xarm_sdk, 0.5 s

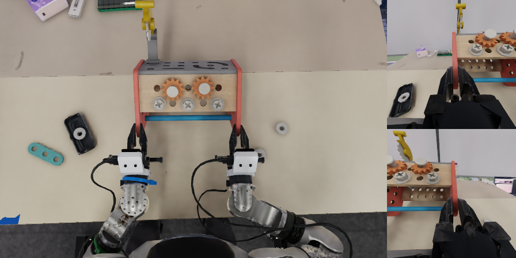R 290 -120 144, 100 -2 -4, -2 -100 2, 11. L 295 111 151, 100 0 -3, 0 -100 -1, 11. Camera 103 -6 847, 26 -1 -97, -2 -100 1
right.set_servo_cartesian([290.2, -120.0, 144.5, 148.2, -87.4, 30.9])
right.set_gripper_position(112)
left.set_servo_cartesian([294.5, 110.6, 150.8, -155.7, -88.1, -24.5])
left.set_gripper_position(111)

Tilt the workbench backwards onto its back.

right.set_servo_cartesian([292.2, -120.1, 160.9, 13.1, -88.6, 165.7])
right.set_gripper_position(0)
left.set_servo_cartesian([294.0, 110.6, 163.6, 2.9, -88.8, -183.5])
left.set_gripper_position(0)
